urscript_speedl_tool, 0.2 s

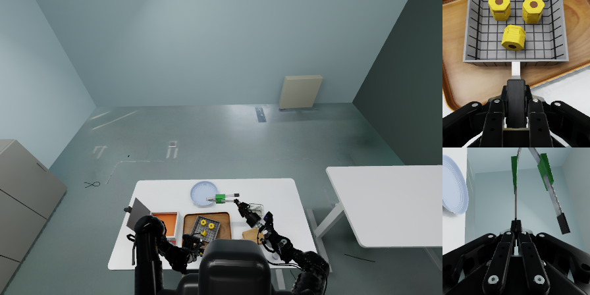R 71 1018 549, -63 -8 77, 11 -99 -1, 4. L -155 1184 355, 16 87 47, 95 0 -32, 23. Camera 1239, -1 72 69, 100 2 0

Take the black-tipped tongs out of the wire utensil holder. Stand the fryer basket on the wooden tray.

speedl(in_tool([0.004, -0.001, 0.002, 0.00, 0.01, 0.01]), a=5) # right
rq_move(255) # right
speedl(in_tool([0.000, 0.000, 0.000, 0.00, 0.00, 0.00]), a=5) # left
rq_move(255) # left
